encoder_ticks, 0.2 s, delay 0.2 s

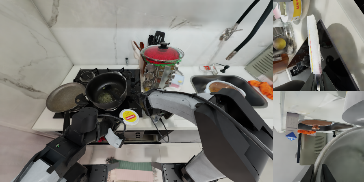R joints 32 105 62 -68 61 -71, 291 -221 104, 32 -84 -45, 92 39 -8, 9. L joints -24 45 20 -15 20 101, 214 72 104, 52 -60 -60, -45 40 -79, 8. Camera 59 -3 554, 60 -2 -80, -1 -100 1
2417,3241,2752,1269,2746,1243,9,1774,2564,2278,1877,2277,3200,8

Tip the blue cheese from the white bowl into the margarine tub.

2293,3079,2765,1375,2519,998,0,1774,2564,2278,1877,2277,3200,0
